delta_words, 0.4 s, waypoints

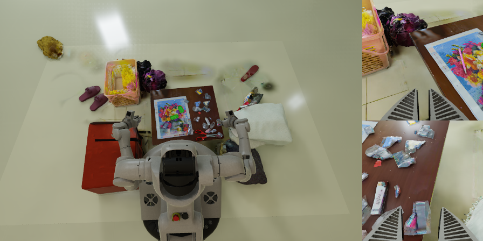R 334 1435 745, -25 81 53, 93 5 36, 63. L -340 1352 731, 20 72 67, 96 -1 -28, 17. Camera 1484, 0 89 46, 100 0 0

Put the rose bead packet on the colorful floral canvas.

R left 2 down 4 away 4 tipnear 1 tipright 1 close 4 L right 0 tipaway 0 open 1
